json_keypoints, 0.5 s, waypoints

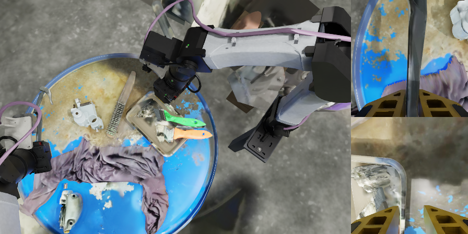R 309 -182 65, 15 20 -97, -4 -98 -21, 24. L 456 144 108, 30 -24 -92, -68 -74 -3, 10. Camera 164 10 742, 12 -22 -97, -79 -61 4
{"right": {"points": [290.9, -206.0, 180.9, 310.2, -160.6, 69.3, 308.4, -203.4, 60.2]}, "left": {"points": [420.0, 173.0, 219.0, 446.0, 133.0, 107.9, 466.4, 155.2, 108.7]}}

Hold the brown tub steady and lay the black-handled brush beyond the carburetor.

{"right": {"points": [170.8, -168.4, 242.6, 168.7, -134.7, 124.2, 191.2, -184.5, 122.3]}, "left": {"points": [468.1, 196.7, 130.5, 488.2, 150.9, 20.9, 504.2, 162.8, 20.7]}}
